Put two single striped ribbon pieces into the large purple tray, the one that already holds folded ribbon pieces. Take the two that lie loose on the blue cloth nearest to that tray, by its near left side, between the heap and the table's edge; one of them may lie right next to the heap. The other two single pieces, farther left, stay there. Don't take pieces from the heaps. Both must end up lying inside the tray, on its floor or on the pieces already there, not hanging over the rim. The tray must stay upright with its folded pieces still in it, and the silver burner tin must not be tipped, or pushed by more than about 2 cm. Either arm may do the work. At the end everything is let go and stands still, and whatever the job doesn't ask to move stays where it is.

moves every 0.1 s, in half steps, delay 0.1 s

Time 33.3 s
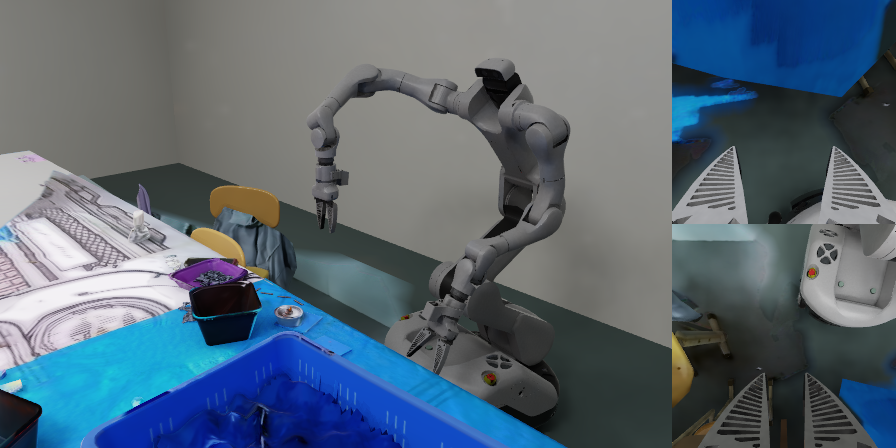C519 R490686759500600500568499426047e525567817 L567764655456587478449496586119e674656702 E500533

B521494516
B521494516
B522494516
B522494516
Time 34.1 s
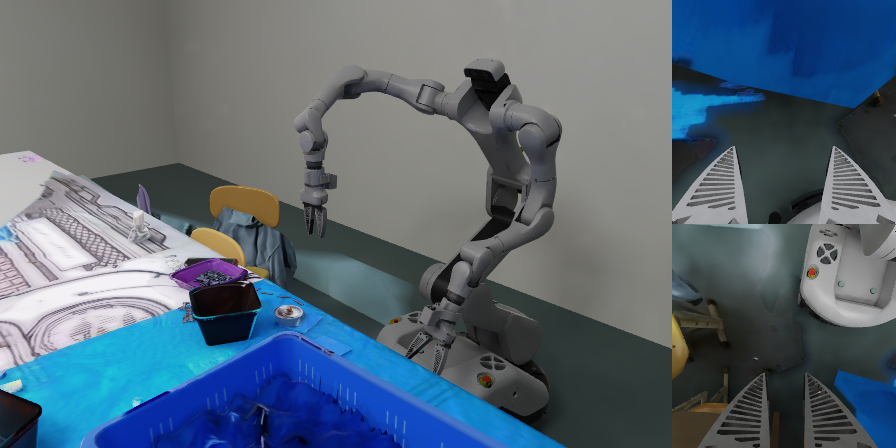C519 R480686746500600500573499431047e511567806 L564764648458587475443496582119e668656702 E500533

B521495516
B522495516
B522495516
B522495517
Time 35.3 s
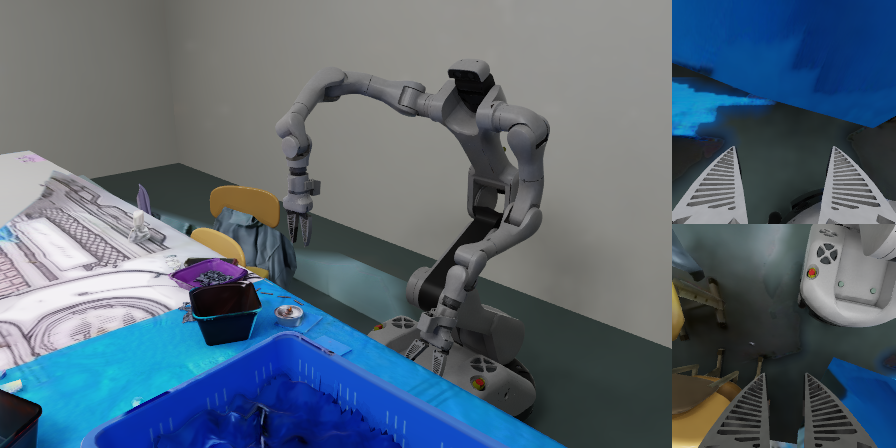C519 R468686726501600500579499439047e492567789 L561764637460587471435496576119e659656702 E500533

B523496517
B523496517
B523496517
B523496516
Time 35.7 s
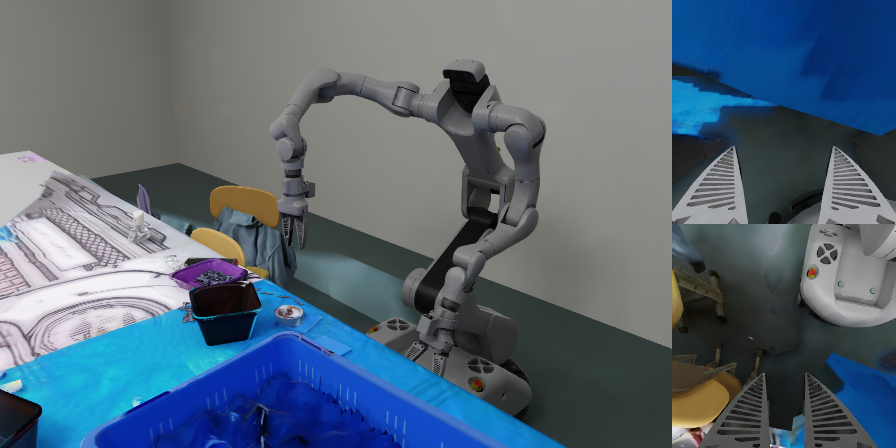C519 R464686718501600500582499442047e486567782 L561764633461587470433496574119e656656701 E500533

B522496516
B522496516
B522496516
B522496517
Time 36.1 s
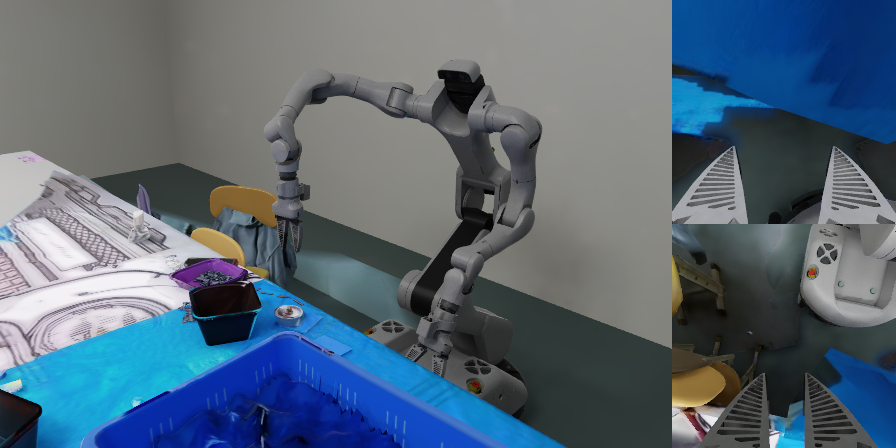C519 R460686711501600500583499445047e480567776 L560764629462587468430496571119e653656700 E500533

B522496517
B522496517
B522496516
B522496516
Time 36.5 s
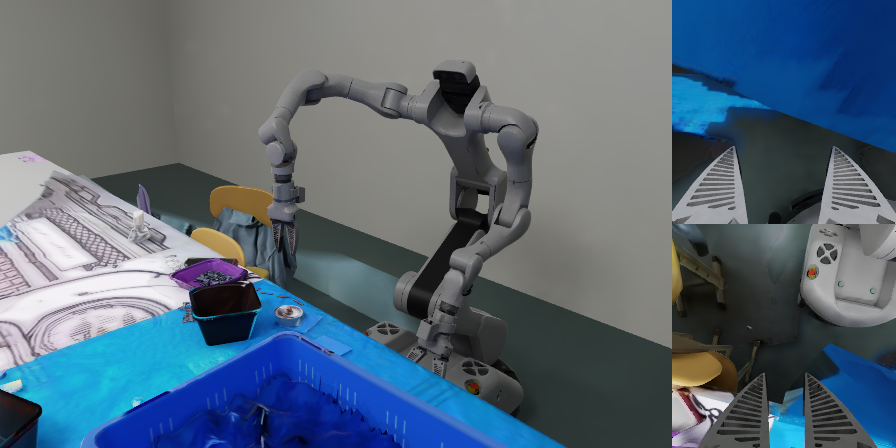C519 R457686704501600500585499448047e475567769 L560764625464587467428496569119e650656700 E500533

B523496516
B523496517
B523496517
B523496517
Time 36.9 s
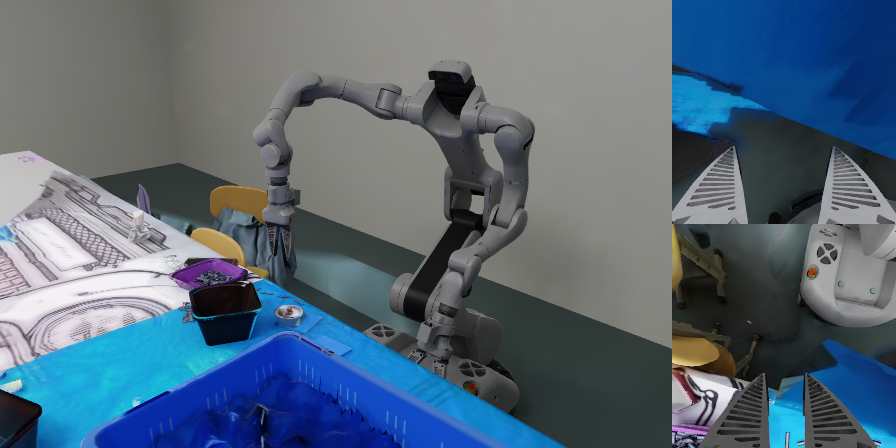C519 R454686696501600500587499451047e470567762 L559764622465587466425496566119e647656699 E500533

B522496517
B522496516
B522496516
B522496516
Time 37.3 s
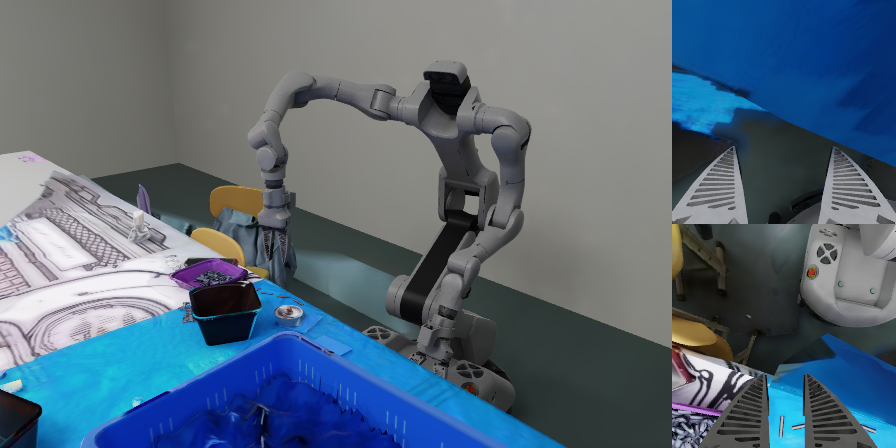C519 R452686688501600500589499454047e465567755 L559764618466587465423496564119e645656698 E500533

B522496516
B522496517
B522496517
B522496517
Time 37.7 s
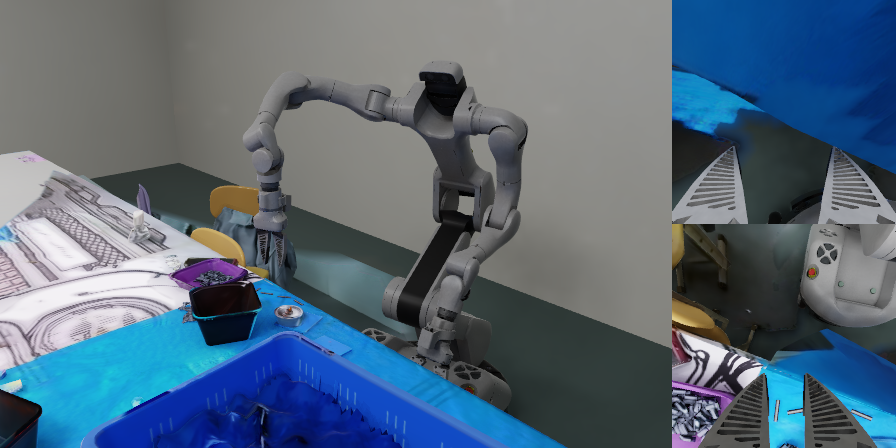C519 R449686681501600500590499457047e460567748 L559764614467587463421496561119e642656697 E500533

B523496516
B523495516
B523495516
B523495517
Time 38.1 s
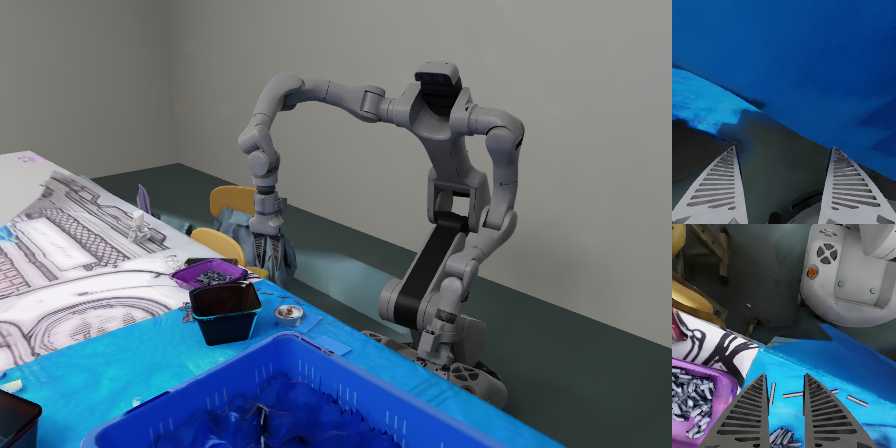C519 R447686673501600500592499460047e456567740 L560764610468587462419496558119e639656696 E500533

B522495517
B522496516
B517497511
B512498507
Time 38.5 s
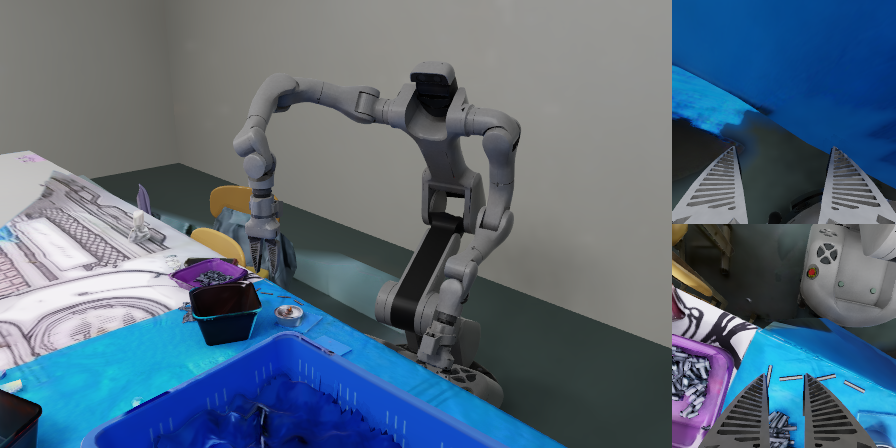C519 R445686665501600500593499463047e452567733 L560764606470587461417496555119e636656695 E500533

B508499503
B505499501
hold
hold
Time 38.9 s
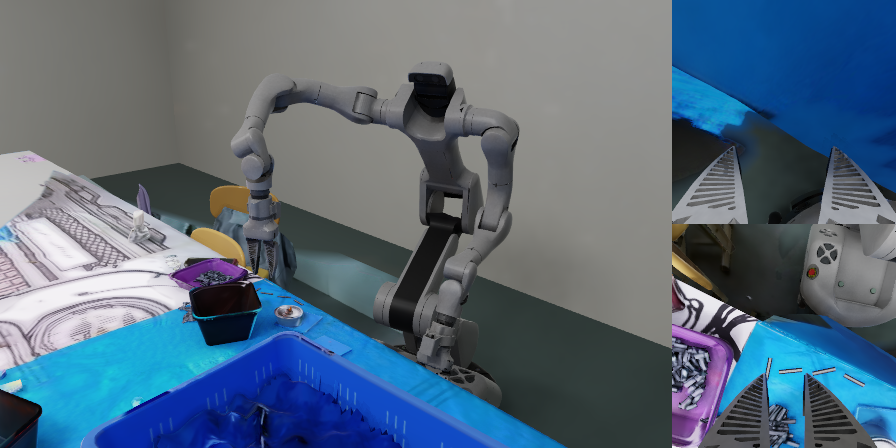C519 R445686663501600500593499464047e450567730 L559764604470587461416496555119e635656694 E500533

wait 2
R501506494498496501500
R504512488498492501500
R508528483500490500500
R509542485500488500500
R509552492500492500500
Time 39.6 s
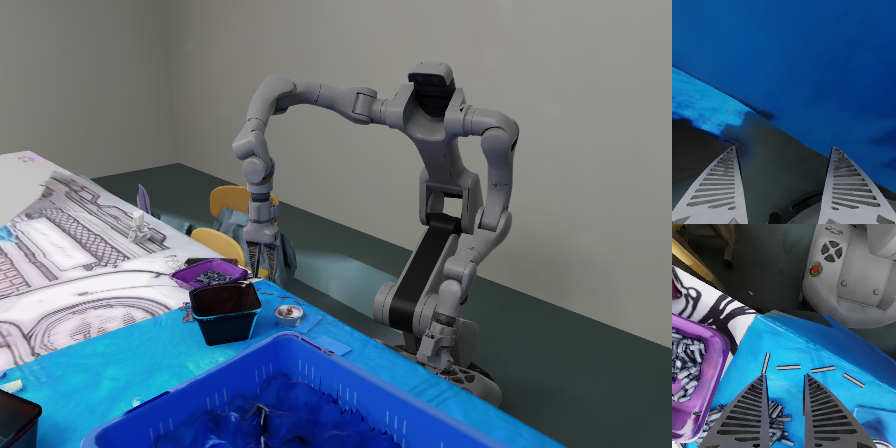C519 R445689660500600499595500470047e450569728 L559764604470587461416496555119e635656694 E500533

R507556496
R503546498
R503534501
R502522499
